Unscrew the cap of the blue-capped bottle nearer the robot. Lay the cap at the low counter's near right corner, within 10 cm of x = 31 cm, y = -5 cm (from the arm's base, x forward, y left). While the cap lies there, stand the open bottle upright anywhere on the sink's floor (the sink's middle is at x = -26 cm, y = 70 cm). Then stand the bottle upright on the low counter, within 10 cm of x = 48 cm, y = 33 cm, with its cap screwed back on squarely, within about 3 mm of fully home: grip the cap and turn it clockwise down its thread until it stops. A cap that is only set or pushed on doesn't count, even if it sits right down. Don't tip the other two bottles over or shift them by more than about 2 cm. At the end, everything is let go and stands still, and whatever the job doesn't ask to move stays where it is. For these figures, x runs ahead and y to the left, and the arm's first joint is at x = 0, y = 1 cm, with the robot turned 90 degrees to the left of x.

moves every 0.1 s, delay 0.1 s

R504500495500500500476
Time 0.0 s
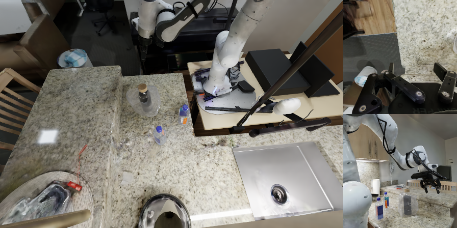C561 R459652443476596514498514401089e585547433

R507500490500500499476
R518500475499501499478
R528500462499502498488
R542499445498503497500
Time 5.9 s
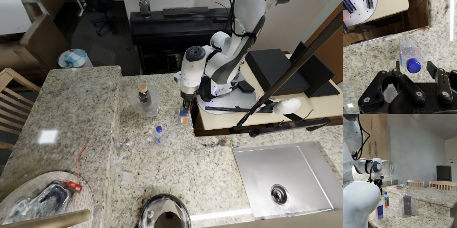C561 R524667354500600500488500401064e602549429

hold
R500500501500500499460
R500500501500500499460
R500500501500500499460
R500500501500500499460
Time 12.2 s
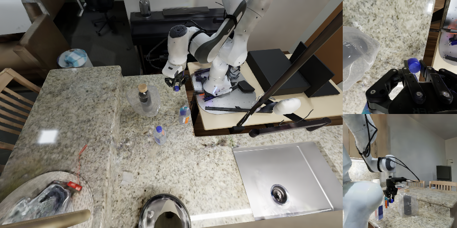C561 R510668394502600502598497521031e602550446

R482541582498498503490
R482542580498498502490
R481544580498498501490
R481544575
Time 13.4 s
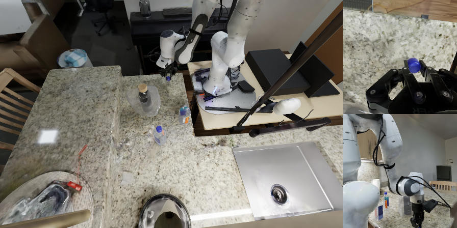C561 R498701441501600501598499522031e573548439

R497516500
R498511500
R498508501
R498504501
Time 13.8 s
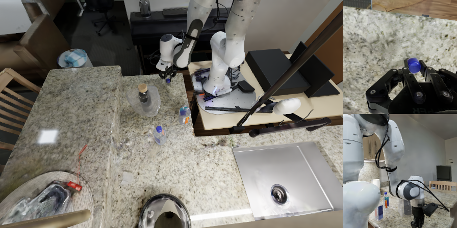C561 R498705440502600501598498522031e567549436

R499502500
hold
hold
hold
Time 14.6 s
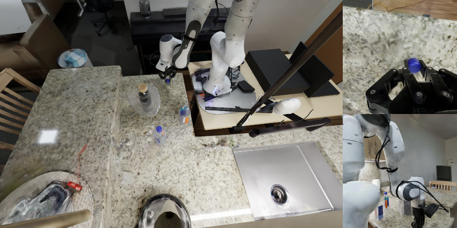C561 R497706441501600500597499522031e565549435

R502500499
R502500499
hold
hold
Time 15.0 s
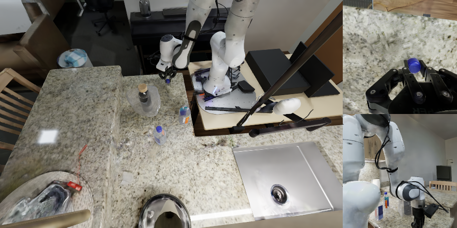C561 R498706441500600500597499522031e565549435

hold
hold
R500499500500500500534
R500499500500500500534
R500499500500500500534
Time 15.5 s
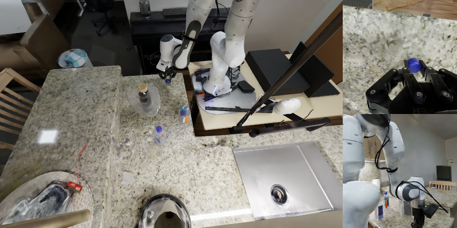C561 R498706441500600500597499522038e565549435

R500499500500500500525
R500499500500500500516
R500499500500500500507
hold
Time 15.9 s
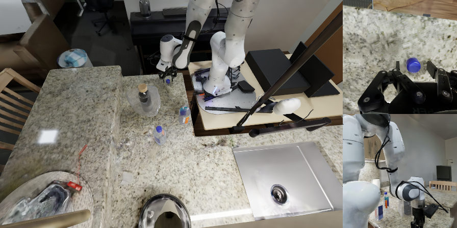C561 R498706441500600500597499522064e566549436

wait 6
R500492500
R501485500
R502470499
R502457499
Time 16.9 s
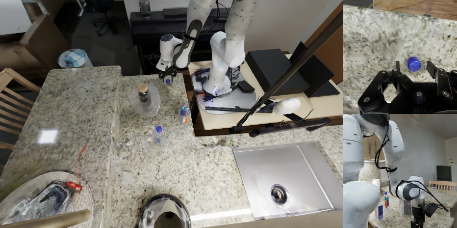C561 R498704440500600501597499524064e570549437

R506448485500506500500
R510443470500511501500
R517444449500516501500
R523448435500520501500
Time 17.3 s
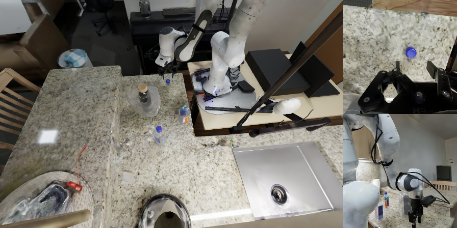C561 R499689433501600500599499516064e586548442

R528453427501523501500
R531458421500525500500
R531461418500525500500
R531462418500525499500
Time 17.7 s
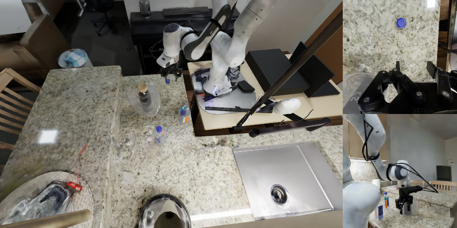C561 R506676411499600500600501494064e602550444

R529463418500526499500
R527462417500526499500
R526462416500526499500
R526463416500525498500
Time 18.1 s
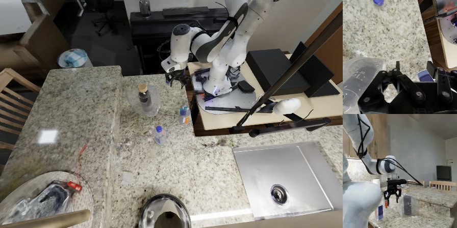C561 R514665387498600500595502469064e609552445

R525468419500524497500
R524472423500523497500
R520483432500520496500
R518492440501517495500
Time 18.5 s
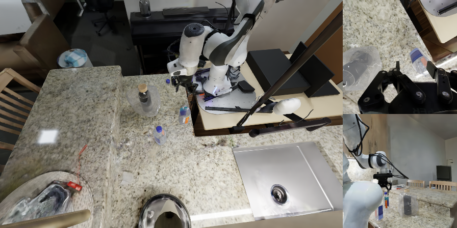C561 R521654366495600499586503449064e609552443

R513504455501512494500
R510511467501508494500
R507513477501505494500
R506511483501503495500
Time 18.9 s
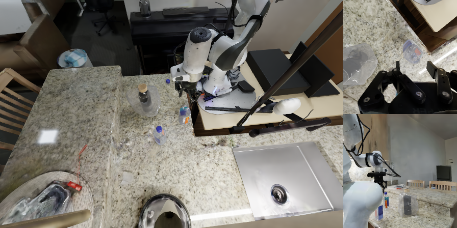C561 R524654358497600500581503441064e606550440

R505508485500502496500
R505506486500501497500
R505505487500501497500
R505505487500501497500
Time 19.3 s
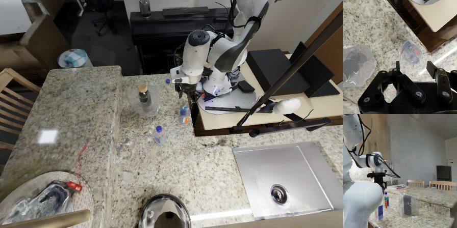C561 R524655357498600500580502440064e604550438

R504505489
R501504492
R499502496
hold
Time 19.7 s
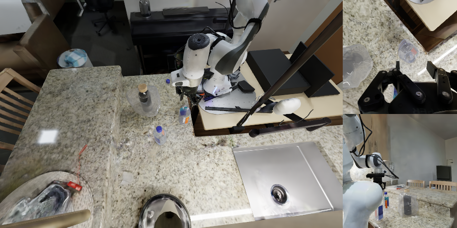C561 R525656354500600500580500440064e602549437

hold
R499499503
R500499503
R501499503
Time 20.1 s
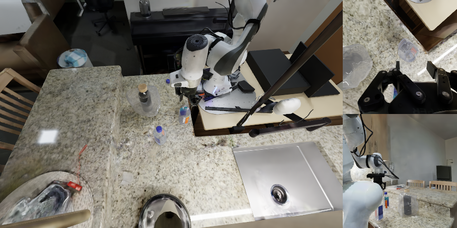C561 R524656354500600500580500440064e602549436

R501499502
R501499502
R501499502
R501499502
R501499502
R501499502
R501500502
R501500502
R501501502
R501501502
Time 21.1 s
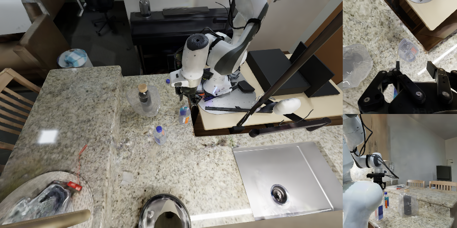C561 R525656354500600500580500440064e602549436

hold
hold
hold
hold
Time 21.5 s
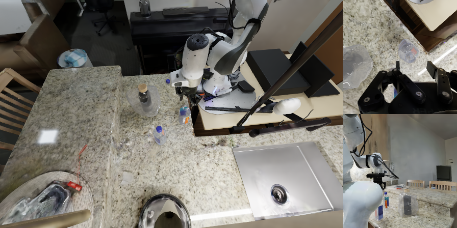C561 R525656355500600501580500440064e602549436

hold
R500508500
R501515500
R500524500
R499531498
R497531497
R497529495
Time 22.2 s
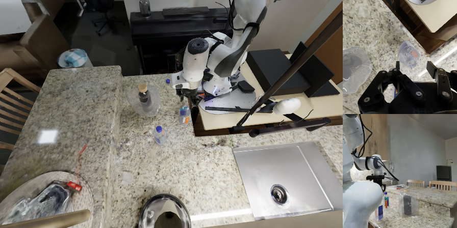C561 R526662356500600501580501440064e602549436

R496520494
R496512493
R496507493
R496504493
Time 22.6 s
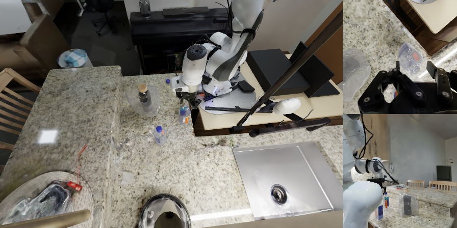C561 R526666357500600501580500440064e600549434

R496504493
R496504494
R497504494
R498503496
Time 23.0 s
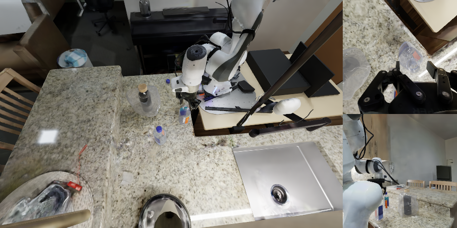C561 R525667356500600500580500440064e599548434

R499502497
R499500498
R499498498
R500498499
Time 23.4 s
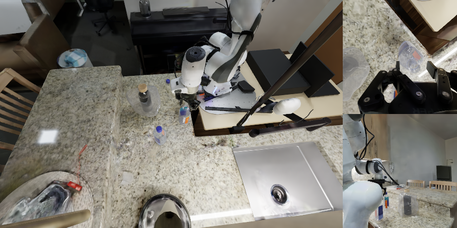C561 R525667355500600500580500440064e598548433

hold
hold
hold
hold
R501500501500500500460
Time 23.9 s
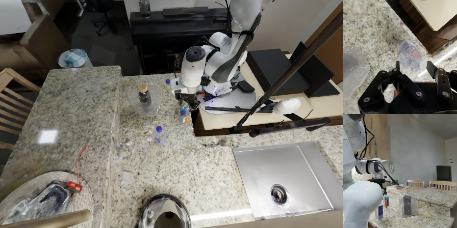C561 R525667355500600500580500440064e598548433

R501500501500500500460
R501500501500500500460
R501500501500500500460
R501500501500500500460
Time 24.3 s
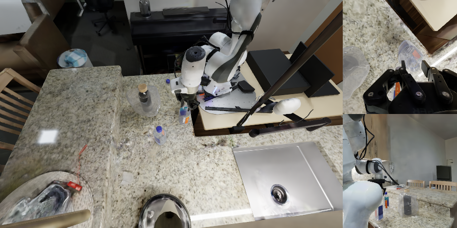C561 R525667355500600500580500440032e598548433

R501500501500500500468
R501500501500500500473
R501499501500500500473
R501499501500500500473
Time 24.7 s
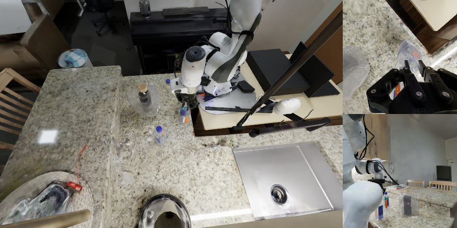C561 R525667355500600500580500440027e598548433

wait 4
R501492501
R501485501
R501472501
R499459499
R497457497
R496461496
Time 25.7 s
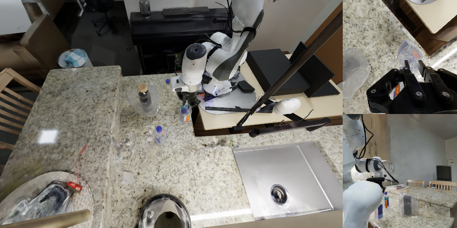C561 R526661356501600502580500440027e600549435

R496473496
R497483497
R497489497
R497491496
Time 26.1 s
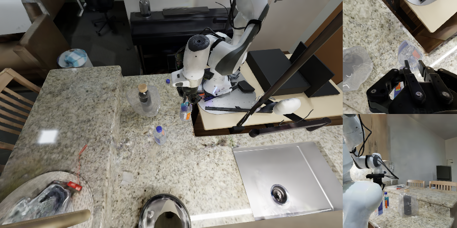C561 R526657356500600501580501440027e603549437

R496491496
R496491496
R497491496
R498494497
R499496499
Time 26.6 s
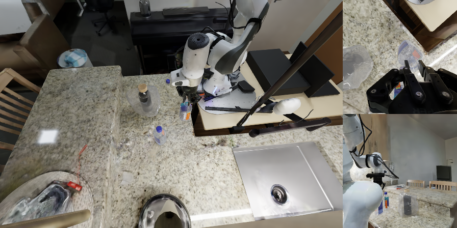C561 R525655355500600500580500440027e603549437

hold
hold
hold
hold
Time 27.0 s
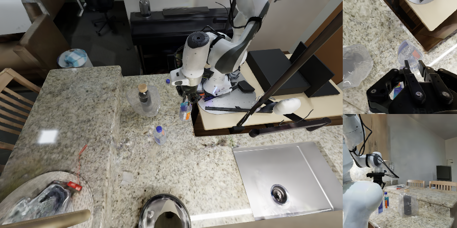C561 R525654355500600500580500440027e604549438

R501494501
R502488502
R504469504
R505452505
R508431507
R509417509
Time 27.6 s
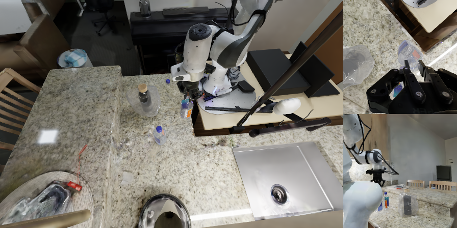C561 R527644356501600501580499440027e607551441

R514412514
R517413518
R523428525
R527443529
